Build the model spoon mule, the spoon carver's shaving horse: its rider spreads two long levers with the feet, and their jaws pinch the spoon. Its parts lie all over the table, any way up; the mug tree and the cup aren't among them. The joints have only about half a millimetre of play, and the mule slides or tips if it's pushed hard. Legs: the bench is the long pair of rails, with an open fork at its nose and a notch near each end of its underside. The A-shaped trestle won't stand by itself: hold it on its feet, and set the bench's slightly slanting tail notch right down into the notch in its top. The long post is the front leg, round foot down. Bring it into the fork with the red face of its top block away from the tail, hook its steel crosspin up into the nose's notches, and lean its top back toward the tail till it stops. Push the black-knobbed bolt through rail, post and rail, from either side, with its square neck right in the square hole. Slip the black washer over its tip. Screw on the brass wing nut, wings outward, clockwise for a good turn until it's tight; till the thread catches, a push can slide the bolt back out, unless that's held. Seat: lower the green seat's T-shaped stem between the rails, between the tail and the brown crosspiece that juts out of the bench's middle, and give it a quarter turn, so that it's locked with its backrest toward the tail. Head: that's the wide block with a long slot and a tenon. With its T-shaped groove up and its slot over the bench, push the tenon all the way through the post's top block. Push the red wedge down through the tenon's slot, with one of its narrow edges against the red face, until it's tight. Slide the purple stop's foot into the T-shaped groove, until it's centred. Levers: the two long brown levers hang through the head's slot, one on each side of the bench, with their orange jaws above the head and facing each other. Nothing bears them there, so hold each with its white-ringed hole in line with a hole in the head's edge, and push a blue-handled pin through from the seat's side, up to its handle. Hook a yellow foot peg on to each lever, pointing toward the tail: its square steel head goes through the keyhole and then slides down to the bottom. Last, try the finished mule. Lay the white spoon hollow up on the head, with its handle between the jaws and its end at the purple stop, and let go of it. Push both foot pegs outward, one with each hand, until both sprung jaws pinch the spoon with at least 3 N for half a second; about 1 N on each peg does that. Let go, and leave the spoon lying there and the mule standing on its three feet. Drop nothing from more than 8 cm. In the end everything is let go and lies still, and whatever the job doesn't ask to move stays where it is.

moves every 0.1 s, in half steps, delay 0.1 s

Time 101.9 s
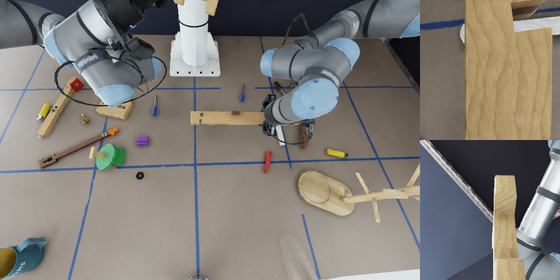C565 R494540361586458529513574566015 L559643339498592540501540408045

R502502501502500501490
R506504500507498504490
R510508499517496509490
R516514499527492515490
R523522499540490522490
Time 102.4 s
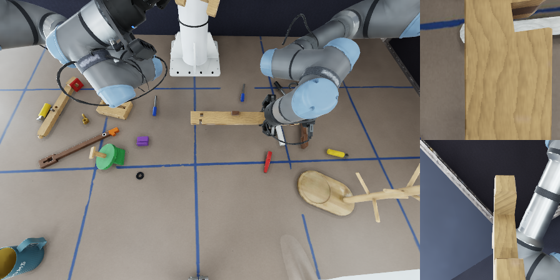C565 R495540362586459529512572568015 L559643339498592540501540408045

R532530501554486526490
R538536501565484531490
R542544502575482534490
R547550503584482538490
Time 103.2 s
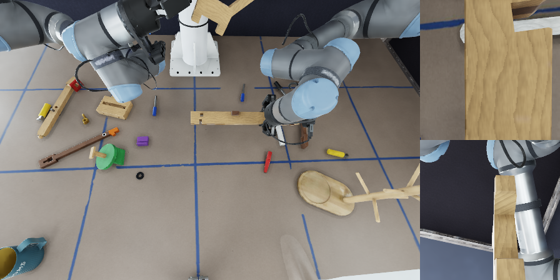C565 R504550362593469520487521597015 L559643339498592540501540408045

R552578512611484544490
R550582514611486542490
R546584515611490542490
R543584518608492541490
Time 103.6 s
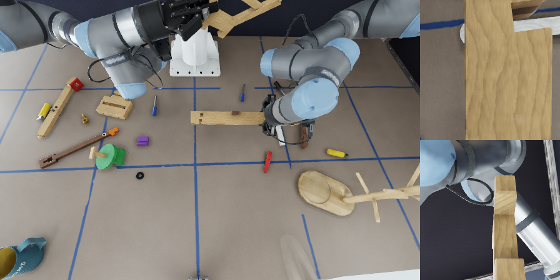C565 R511559363597479514480473594015 L559643339498592540501540408045

R539582520605494538490
R535580521600496535490
R531574520593498533490
R527570519584500529490
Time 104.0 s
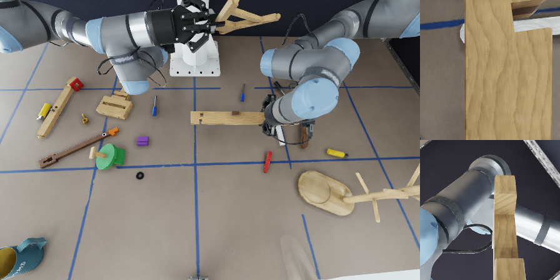C565 R516569366599489510485432572015 L559643339498592540501540408045

R522562518574500526490
R519554515563500523490
R514544512551502518490
R509532510536502514490
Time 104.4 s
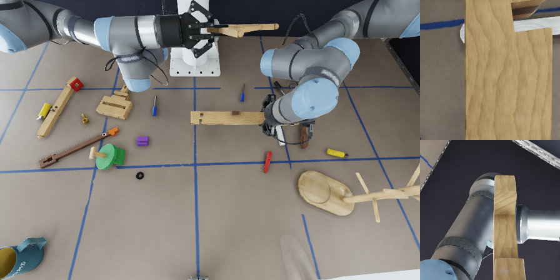C565 R519577368600498508494412547015 L559643339498592540501540408045

R504520507523502508490
R501510504512500505490
R501504502507500502490
hold
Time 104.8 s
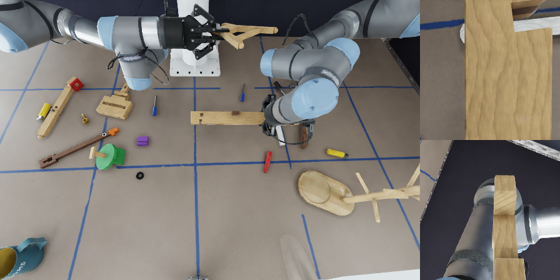C565 R520580369600501507498407536015 L559643339498592540501540408045

hold
hold
R498502499
R498510499505500503490
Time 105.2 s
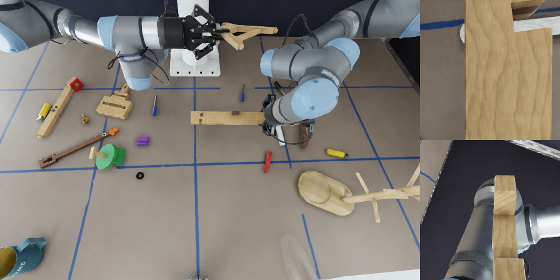C565 R520580369600501507499406534015 L559643339498592540501540408045

R496522499513498509490
R496536499523498514490
R493554498535498519490
R491568497545498524490
R486582496555498530490
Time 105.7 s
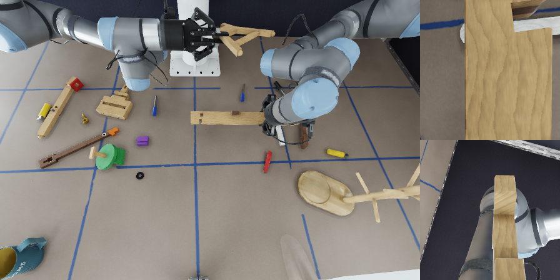C565 R520584370599505509503403526015 L559643339498592540501540408045

R482596497565500535490
R477606499573502541490
R470616498580504545490
R463622501586508550490
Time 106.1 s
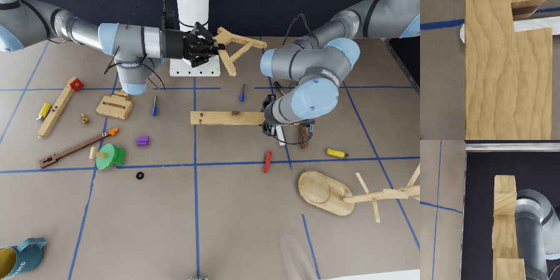C565 R518595370598516512517401500015 L559643339498592540501540408045

R456626500591510554490
R451630502596516557490
R443630504599520558490
R437630504600524562490
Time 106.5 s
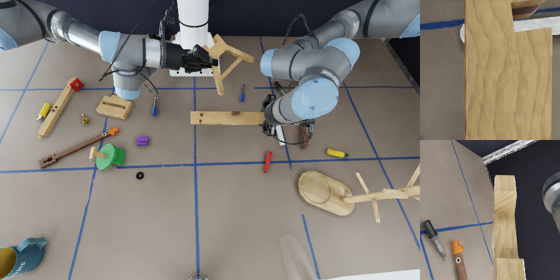C565 R514610370593532518536414464015 L559643339498592540501540408045

R433626505600528562490
R429622507600530564490
R425616508599534565490
R423610508594536564490
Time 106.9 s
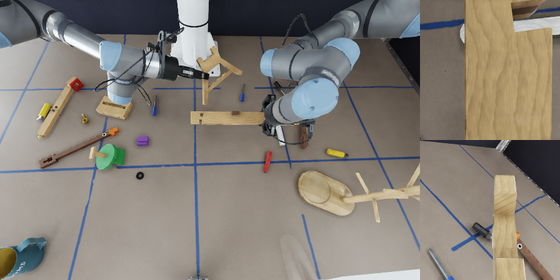C565 R506625372585546526549449429015 L559643339498592540501540408045

R421602509590538563490
R424594510585538560490
R426584510578538558490
R431574508572536554490
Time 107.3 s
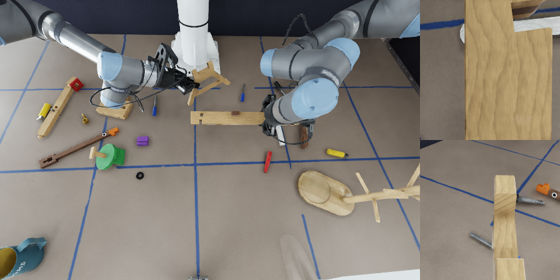C565 R497637373576556533544493411015 L559643339498592540501540408045

R436564509563534550490
R443554506555530544490
R452546506547526538490
R459536504536522531490
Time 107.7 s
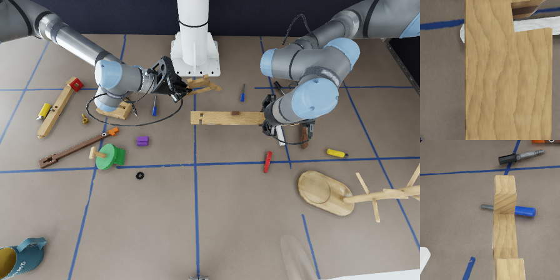C565 R489645375568561540529527408015 L559643339498592540501540408045

R471526500525516522490
R481516499517510514490
R489510497509506508490
R493506496506504505490
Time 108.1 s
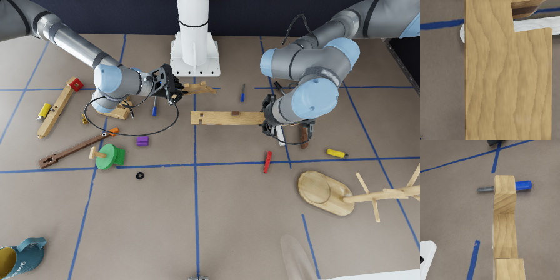C565 R486649375565563543519541411015 L559643339498592540501540408045

R494504495
R496502495
R497502497
hold
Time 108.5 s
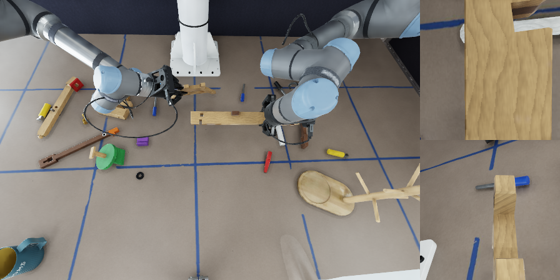C565 R485649375564563543517543411015 L559643339498592540501540408045

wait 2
R502504499
R502508499
R502510499
R502512501
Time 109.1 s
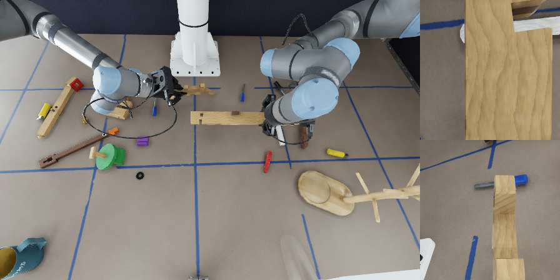C565 R484650375564563543517543411015 L559643339498592540501540408045

R502512501
R503514503
R504514505
R504510505
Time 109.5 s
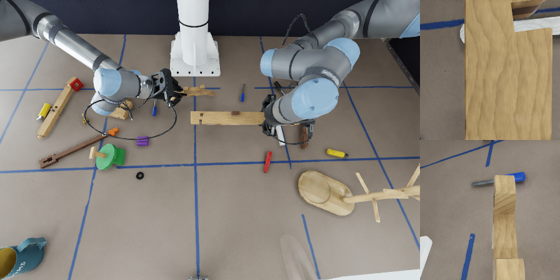C565 R484652374565563543517543411015 L559643339498592540501540408045

R506510505
R505508503
R505508503
R503508503
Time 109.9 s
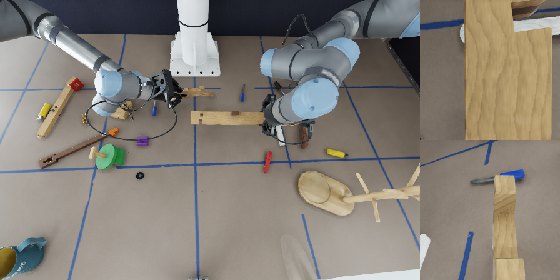C565 R484653374565563543517543411015 L559643339498592540501540408045

R504508505
R504508505
R504508505
R504508505
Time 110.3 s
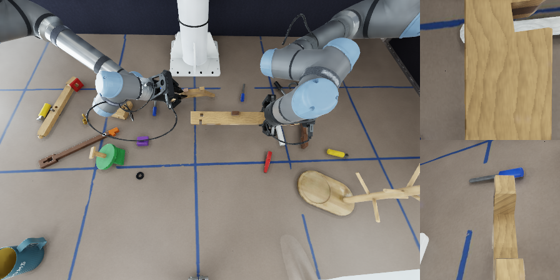C565 R484654374565563543517543411015 L559643339498592540501540408045

R503506503
R503506503
R503506503
R506508505
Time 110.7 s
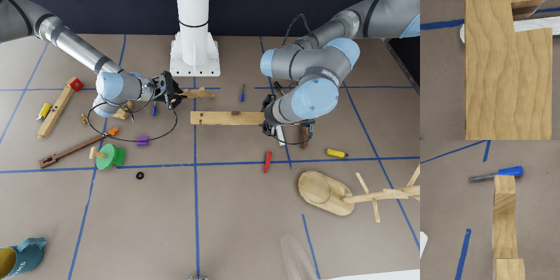C565 R484655374565563543517543411015 L559643339498592540501540408045

R506506505
R506504505
R504502505
R503502503
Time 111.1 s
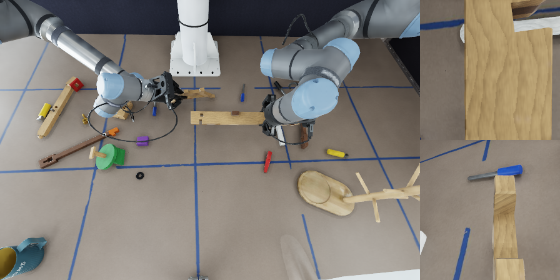C565 R485655375565563543517543411015 L559643339498592540501540408045

R503502503
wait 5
L498500501499500496490
L496498499497502490490
L490494501494504479490
L482486503492508467490
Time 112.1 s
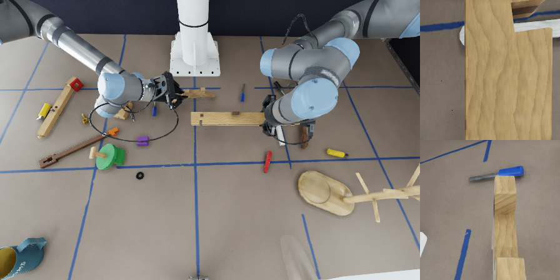C565 R485655375565563543517542411015 L560643339500592540502540408045

L478472504488510453490
L476454505485514442490
L475432507482518432490
L474404510478524425490
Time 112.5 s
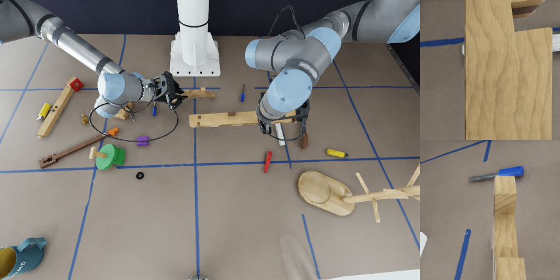C565 R485655375565563543517542411015 L558640339518592535505535406045

L472376510474530420490
L469346509472534419490
L466320506470540419490
L461298501468542422490
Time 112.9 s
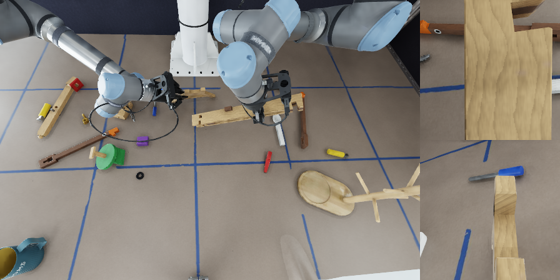C565 R485655375565563543517542411015 L555627340550584523504524403045

L458286498470546426490
L452282493469546432490
L450290492472546442490
L449310490477542451490
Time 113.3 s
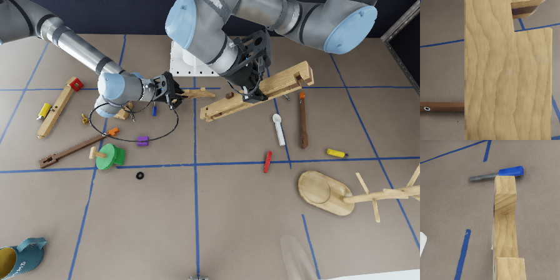C565 R485655375565563543517542411015 L550603340576565501492511401045

L453340491480536460490
L464380492485526471490
L475422495490518482490
L485454498495510491490
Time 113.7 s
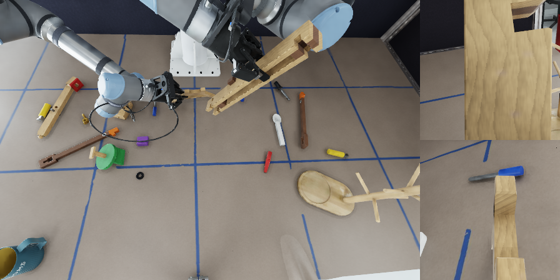C565 R485655375565563543517542411015 L545583339586549484479505402045

L492476500499506496490
L494488502
L496494501
L496498501
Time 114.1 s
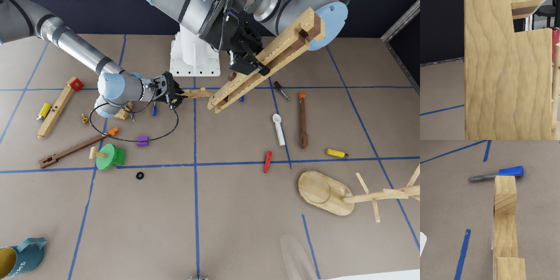C565 R485655375565563543517542411015 L544579338586547481476505403045

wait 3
L503502495498500499490
L509504483496504495490
L520508463493510490490
L534512438490516482490
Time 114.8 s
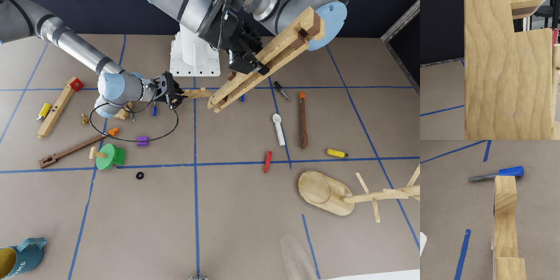C565 R485655375565563543517542411015 L544579338586546479474505403045

L548518415488524474490
L559520391486532469490
L566520372484538461490
L572520356481544456490
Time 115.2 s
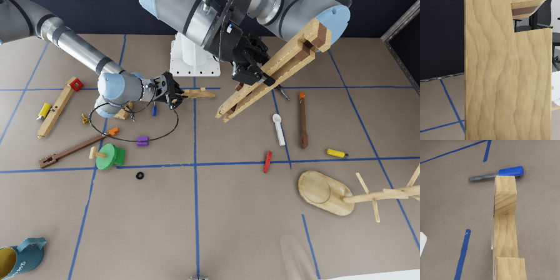C565 R485655375565563543517542411015 L548580329588537469466503406045

L573518345479548450490
L569516340477552444490
L565514339478556440490
L558512345477558436490
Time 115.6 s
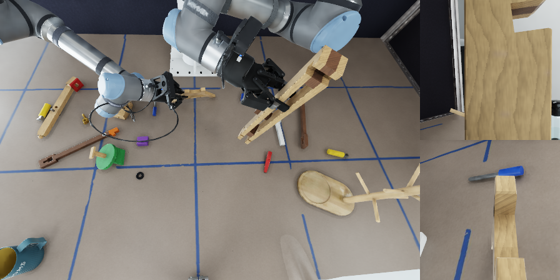C565 R485655375565563543517542411015 L556583311585516449448504415045

L548514354478560433490
L540514367478562432490
L530518383478562432490
L521522402479562431490
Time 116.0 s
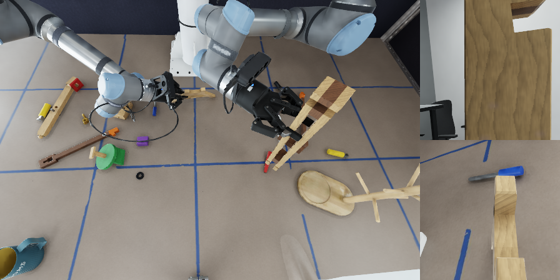C565 R485655375565563543517542411015 L562584293570489429430513429045

L514526421480560433490
L507530439483558434490
L504534457484554438490
L503538474485550442490
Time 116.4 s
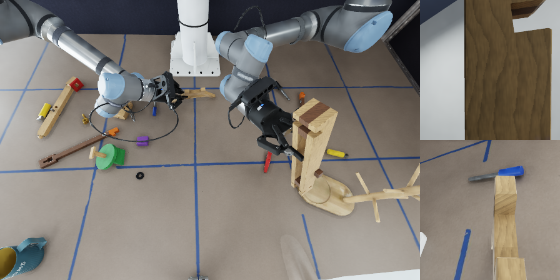C565 R485655375565563543517542411015 L563587282543467416420529447045

L500540487487546448490
L501540498488540453490
L503536503491534461490
L504532507493528469490
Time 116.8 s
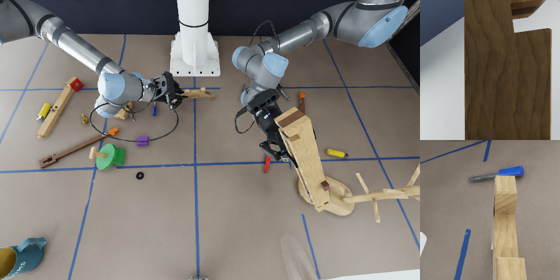C565 R485655375565563543517542411015 L562591280517455412419544461045

L506524507493520477490
L507516504495512485490
L509510502497506490490
L508504500
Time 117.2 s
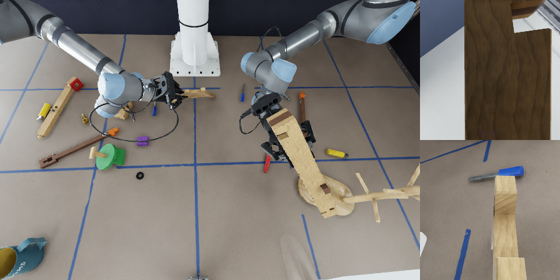C565 R485655375565563543517542411015 L561594281503451413421552468045

L508502498
L510502497
L510502497
L508500498
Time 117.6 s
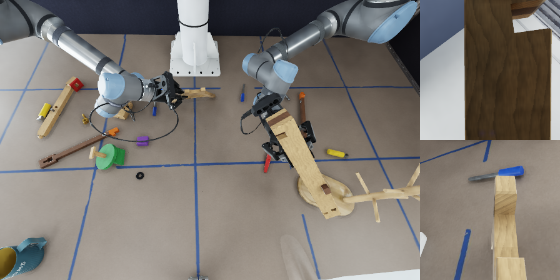C565 R485655375565563543517542411015 L561594281502451413421553468045

L504500499
hold
hold
hold
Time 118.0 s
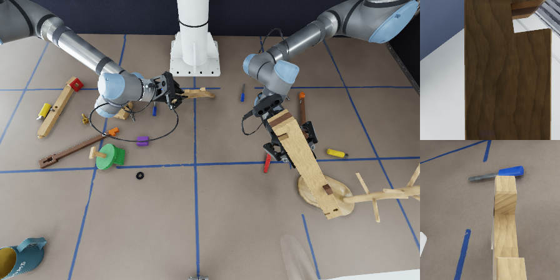C565 R485655375565563543517542411015 L562594281502451413422553468045

hold
L492500502500502500490
L476504505499508496490
L452508512499516490490
L421516521499528482490
L389528535498538471490
L360542550500548465490
L338558567500556458490
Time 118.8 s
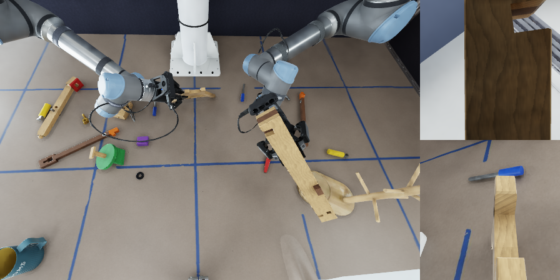C565 R485655375565563543517542411015 L554596283490450414423558475045

L322574588501564454490
L311590608502572449490
L309606630501576448490
L315620651503580447490
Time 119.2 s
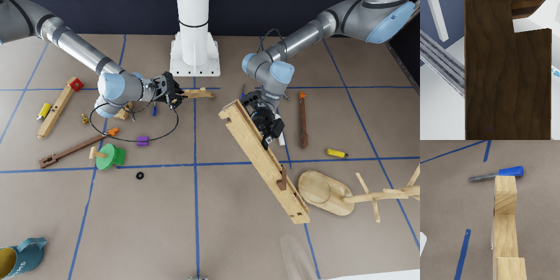C565 R485655375565563543517542411015 L534603292460455420431572494045

L361598623503562460490
L373604636505562461490
L386610644506562463490
L392618662507566460490
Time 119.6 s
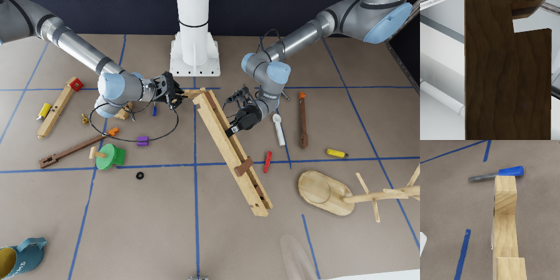C565 R485655375565563543517542411015 L515615307431466436447584513045

L401622671509566460490
L417618669508564464490
L435606655509556468490
L454588633507548475490
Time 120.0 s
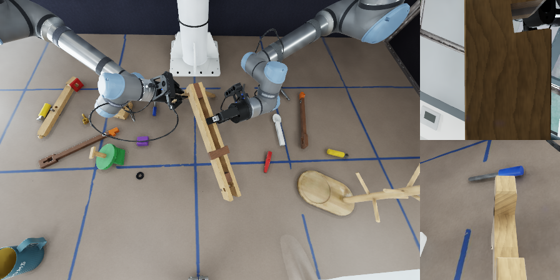C565 R485655375565563543517542411015 L502629326412481456467590527045

L469566599507534481490
L482544566505522488490
L489526541502514493490
L494516523501508496490
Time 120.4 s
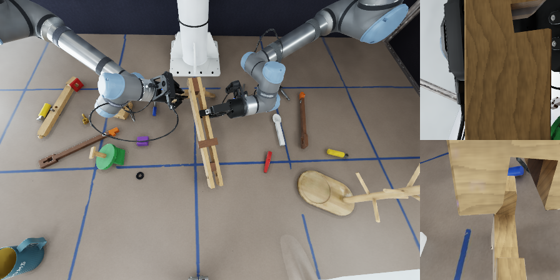C565 R485655375565563543517542411015 L498638339405490470479592534045

L496510514
L498506509
L498504507
L497502505
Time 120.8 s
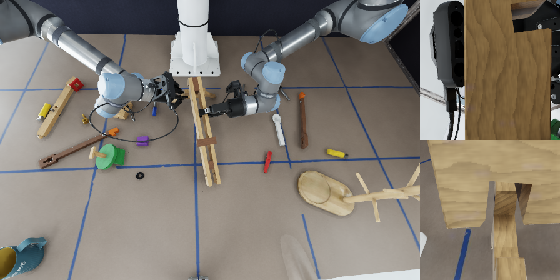C565 R485655375565563543517542411015 L498639341404491473481592534045

L499502504
L499500502
hold
hold
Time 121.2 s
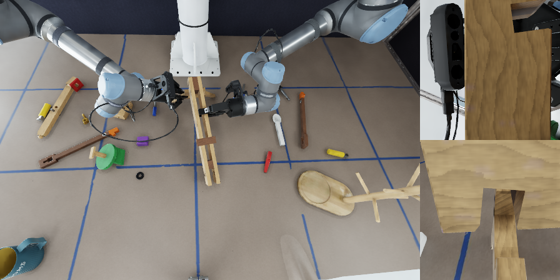C565 R485655375565563543517542411015 L497639341404491473482592534045

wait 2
L500500500
L500502500
L500504500501502502490
L501506502
L501508502
L499508502499504502490
L499506502
L499506502
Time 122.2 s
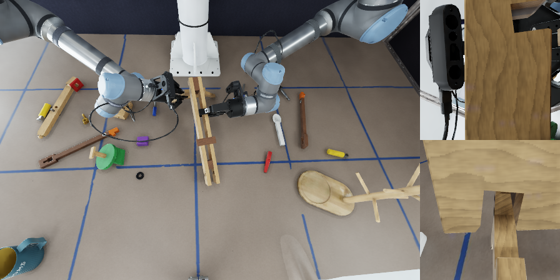C565 R485656375565563543517542411015 L498640342404490474481592534045

L498506501
L498506501499502502490
L498506501
L497508503499504502490
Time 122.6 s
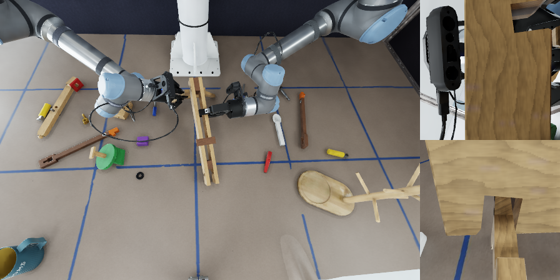C565 R485656375565563543517542411015 L498641342404490475481592534045

L497506503
L497504503
hold
hold
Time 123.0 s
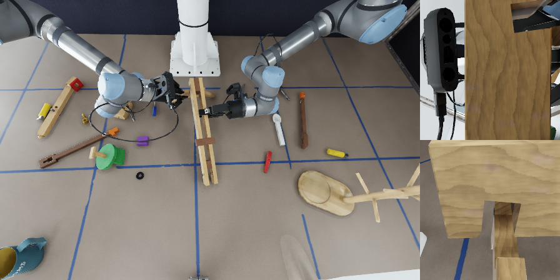C565 R485656375565563543517542411015 L498642342404489476481592534045

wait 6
L499500498
L497502497
L496504499
L496508501
L497510503
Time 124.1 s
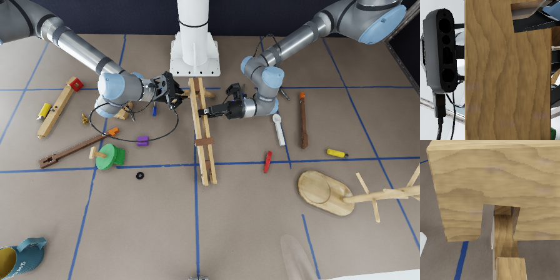C565 R485656375565563543517542411015 L497642342403489476481592534045

L497512505
L496512507
L497512509
L497510509
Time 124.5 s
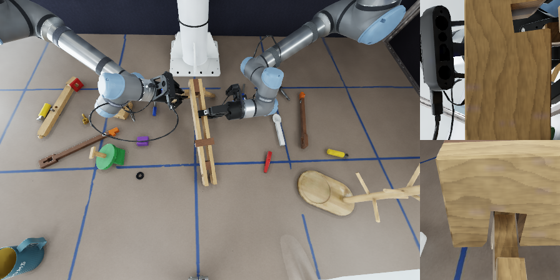C565 R485656375565563543517542411015 L497643342404489476481592534045

L496508507
L498506507
L498504507
L500502506
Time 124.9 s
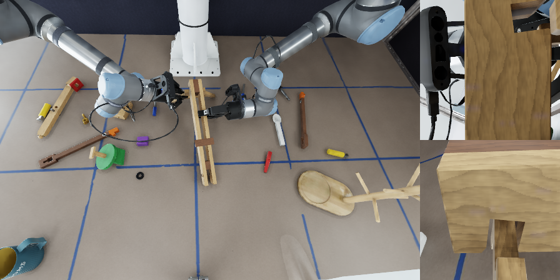C565 R485656375565563543517542411015 L497644343404489476481592534045

L504502505
L505500503
L509500502
L509500502
